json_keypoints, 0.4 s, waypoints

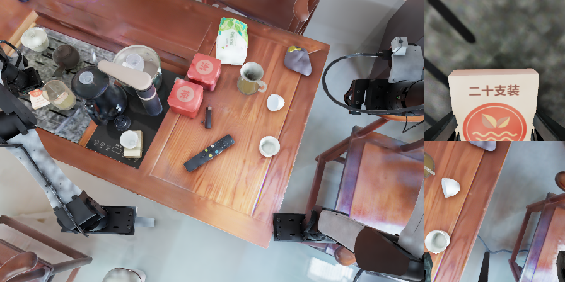R 273 -353 316, 47 0 -88, 2 -100 2, 98. L 433 628 -25, 12 6 -99, 47 -88 0, 55. Camera -6 -11 819, 31 0 -95, 4 -100 1
{"right": {"points": [216.6, -352.1, 422.2, 271.4, -293.6, 315.1, 274.2, -411.7, 317.2]}, "left": {"points": [418.3, 620.9, 94.0, 450.7, 595.2, -24.7, 415.6, 661.2, -25.0]}}

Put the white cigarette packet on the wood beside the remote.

{"left": {"points": [400.6, 633.4, 147.1, 433.8, 611.1, 28.5, 397.4, 672.3, 28.2]}}
